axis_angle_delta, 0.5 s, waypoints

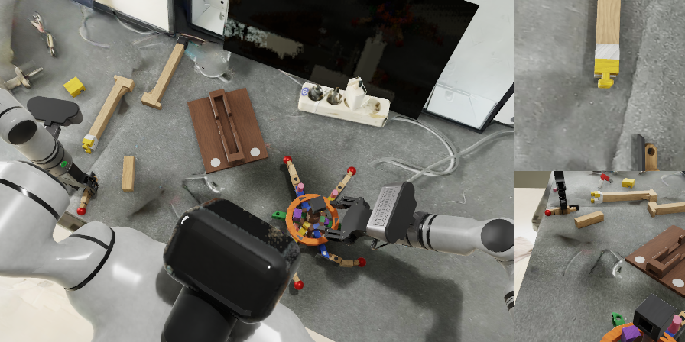R 300 -55 136, -5 71 -71, 100 7 0, 50. L 116 448 34, 2 0 -100, 27 -96 0, 33. Camera 2 -65 1013, 32 19 -93, 51 -86 0

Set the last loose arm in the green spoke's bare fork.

right rotation: -0.66 -0.52 0.54 0.1; gripper: 5.0
left position: 0.4 0.0 -1.4; rotation: -0.92 0.35 0.16 0.6; gripper: 3.3
